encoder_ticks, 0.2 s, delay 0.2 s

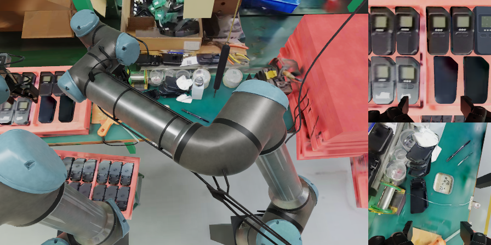R joints -39 -130 -60 -93 84 -55, 573 127 208, -4 -23 -97, -96 -27 11, 72. L joints -56 -103 -104 -63 90 -146, 526 502 191, 0 0 -100, 0 -100 0, 80. Camera 69 -2 1035, 37 -8 -92, -8 -100 5
1599,574,1371,994,3000,1419,72,1409,877,860,1337,3072,387,80

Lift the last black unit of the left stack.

1681,471,1270,1100,2742,1514,72,1409,877,860,1337,3072,387,80
